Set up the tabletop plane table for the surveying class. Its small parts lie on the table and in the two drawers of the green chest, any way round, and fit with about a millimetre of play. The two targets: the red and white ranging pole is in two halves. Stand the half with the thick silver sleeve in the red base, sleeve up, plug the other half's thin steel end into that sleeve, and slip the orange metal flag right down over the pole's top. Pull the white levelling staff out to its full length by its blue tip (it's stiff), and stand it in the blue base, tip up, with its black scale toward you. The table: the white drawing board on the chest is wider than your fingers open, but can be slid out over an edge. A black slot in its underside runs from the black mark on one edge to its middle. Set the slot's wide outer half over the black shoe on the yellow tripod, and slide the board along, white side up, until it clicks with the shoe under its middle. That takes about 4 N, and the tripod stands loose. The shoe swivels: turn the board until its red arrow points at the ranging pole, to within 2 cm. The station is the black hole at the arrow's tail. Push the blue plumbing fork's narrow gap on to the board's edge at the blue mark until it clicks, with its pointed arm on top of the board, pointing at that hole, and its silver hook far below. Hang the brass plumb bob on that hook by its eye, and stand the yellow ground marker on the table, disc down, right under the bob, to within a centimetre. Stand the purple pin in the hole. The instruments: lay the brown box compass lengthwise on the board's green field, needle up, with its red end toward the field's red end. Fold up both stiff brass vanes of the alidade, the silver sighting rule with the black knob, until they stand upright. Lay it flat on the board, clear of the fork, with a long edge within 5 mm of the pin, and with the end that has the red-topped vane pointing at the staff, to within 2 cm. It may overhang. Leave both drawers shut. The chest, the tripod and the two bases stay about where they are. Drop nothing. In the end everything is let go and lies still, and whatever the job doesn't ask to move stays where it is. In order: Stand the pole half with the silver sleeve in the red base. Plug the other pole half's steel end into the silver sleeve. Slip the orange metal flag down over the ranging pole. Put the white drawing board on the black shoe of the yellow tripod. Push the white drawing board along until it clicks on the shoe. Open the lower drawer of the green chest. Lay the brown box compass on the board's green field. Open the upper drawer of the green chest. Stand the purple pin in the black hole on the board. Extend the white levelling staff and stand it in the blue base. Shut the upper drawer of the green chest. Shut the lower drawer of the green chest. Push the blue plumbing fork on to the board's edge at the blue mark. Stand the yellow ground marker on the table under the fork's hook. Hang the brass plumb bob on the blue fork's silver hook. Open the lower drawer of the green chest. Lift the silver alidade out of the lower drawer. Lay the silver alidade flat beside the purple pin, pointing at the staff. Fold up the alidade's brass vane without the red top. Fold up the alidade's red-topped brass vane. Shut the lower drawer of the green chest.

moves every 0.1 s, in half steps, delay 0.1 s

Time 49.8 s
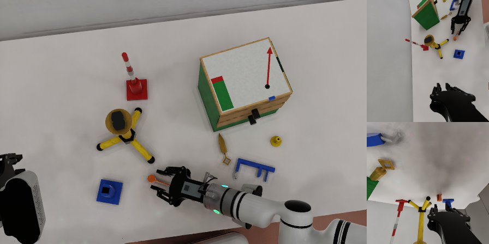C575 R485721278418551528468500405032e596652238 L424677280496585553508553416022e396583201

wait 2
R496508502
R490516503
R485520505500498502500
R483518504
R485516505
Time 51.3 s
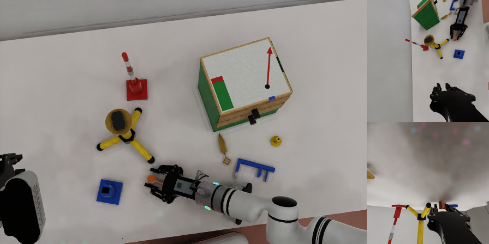C575 R481729279418550527469500405032e588655238 L424677280496585553508553416022e396583201

hold
hold
hold
hold
R500500500500500500468
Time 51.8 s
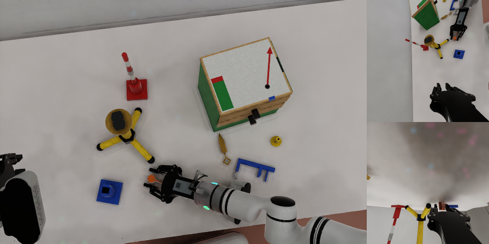C575 R481729279418550527469500405032e588655238 L424677280496585553508553416022e396583201

R500500500500500500468
R500500500500500500481
R500500500500500500483
R500500500500500500483
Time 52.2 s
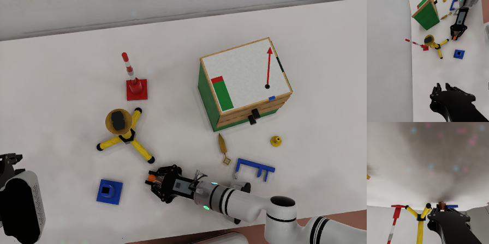C575 R481729279418550527469500405018e588655238 L424677280496585553508553416022e396583201

R500500500500500500483
R500488500
R500478500
R501460506
R506448517
R510430539
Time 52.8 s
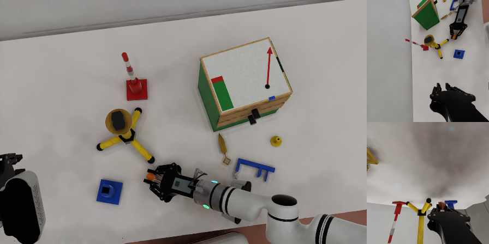C575 R480721281418550527468499405018e592652243 L424677280496585553508553416022e396583201

R512422558
R511418569504498500490
R509420571
R504422579
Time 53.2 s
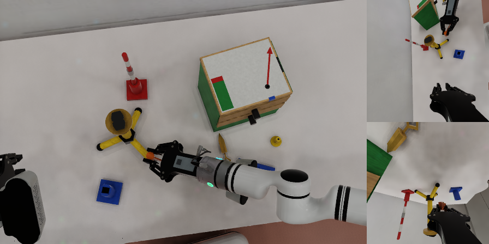C575 R481705293417549527468498405018e597642258 L424677280496585553508553416022e396583201

R500422582504496498490
R493424584504496498490
R491426584
R485432587504498500490
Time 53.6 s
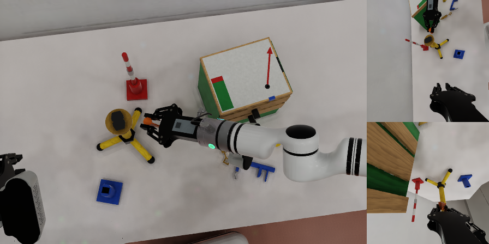C575 R480690309417549526470499405018e595626275 L424677280496585553508553416022e396583201

R481434590e462416556
R478444578
R475452568508496499490
R476462556
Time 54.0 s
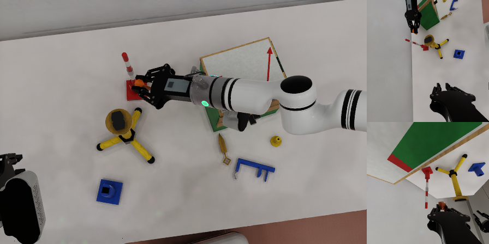C575 R476679325416548526470500405018e588612284 L424677280496585553508553416022e396583201

R484476535
R485482527
R487488527
R485484529e463472510
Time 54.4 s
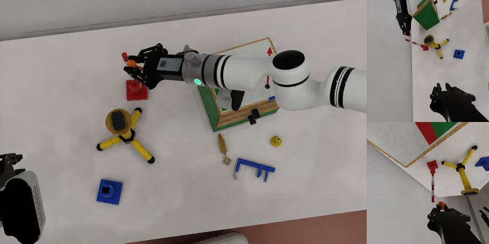C575 R473675333416548526470501405018e582606287 L424677280496585553508553416022e396583201

R486488521e467476509
R486488519
R489492513
R493496511
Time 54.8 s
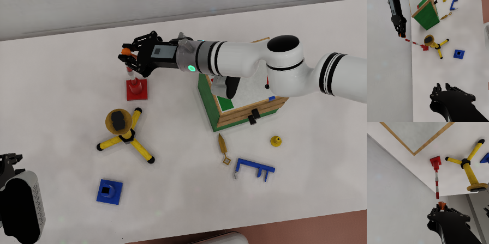C575 R470673336416548526470501404018e577603288 L424677280496585553508553416022e396583201

R495496508
R498504504
R498512504
R498516504
